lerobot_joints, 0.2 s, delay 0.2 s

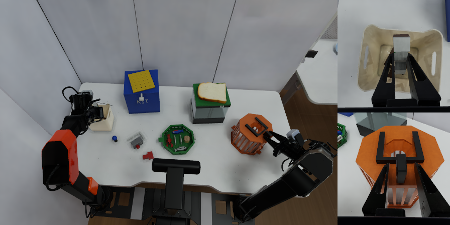R joints -51 98 -55 43 75 -86, 273 -407 150, 76 60 -26, 62 -78 0, 35. L joints 8 90 -58 12 1 1, 365 386 132, 69 11 -72, 14 -99 -1, 17. Camera -150 5 933, 55 3 -84, 6 -100 0
{"right_j1.pos": -51.4, "right_j2.pos": 98.1, "right_j3.pos": -55.4, "right_j4.pos": 43.4, "right_j5.pos": 75.1, "right_j6.pos": -86.4, "right_grip.pos": 37, "left_j1.pos": 7.5, "left_j2.pos": 89.9, "left_j3.pos": -57.9, "left_j4.pos": 12.4, "left_j5.pos": 0.8, "left_j6.pos": 1.1, "left_grip.pos": 18}

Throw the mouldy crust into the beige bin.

{"right_j1.pos": -51.4, "right_j2.pos": 98.1, "right_j3.pos": -55.4, "right_j4.pos": 43.4, "right_j5.pos": 75.1, "right_j6.pos": -86.4, "right_grip.pos": 38, "left_j1.pos": 7.9, "left_j2.pos": 90.6, "left_j3.pos": -54.2, "left_j4.pos": 7.5, "left_j5.pos": 0.5, "left_j6.pos": 0.3, "left_grip.pos": 0}
